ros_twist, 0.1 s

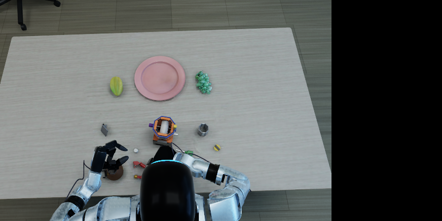R 153 21 50, -59 14 -80, 27 96 -3, 59, tips -53 48 120, -55 117 128, -62 41 42. L 196 147 205, 17 -96 -22, 83 2 56, 19, tips 5 74 131, 5 97 127, 45 43 58. Camera -10 0 1082, 38 0 -92, -4 -100 -1

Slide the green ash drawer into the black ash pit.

right_twist: {linear: {x: 0.003, y: 0.002, z: 0.010}, angular: {x: 0.02, y: -0.02, z: -0.01}}
right_gripper: {position: 0.016}
right_thumb: {thumb_x: 0.000, thumb_y: 0.000, thumb_z: 0.000}
right_index: {index_x: 0.000, index_y: 0.000, index_z: 0.000}
right_middle: {middle_x: 0.000, middle_y: 0.000, middle_z: 0.000}
left_twist: {linear: {x: 0.000, y: 0.000, z: 0.000}, angular: {x: 0.00, y: 0.00, z: 0.00}}
left_gripper: {position: 0.025}
left_thumb: {thumb_x: 0.000, thumb_y: 0.000, thumb_z: 0.000}
left_index: {index_x: 0.000, index_y: 0.000, index_z: 0.000}
left_middle: {middle_x: 0.000, middle_y: 0.000, middle_z: 0.000}
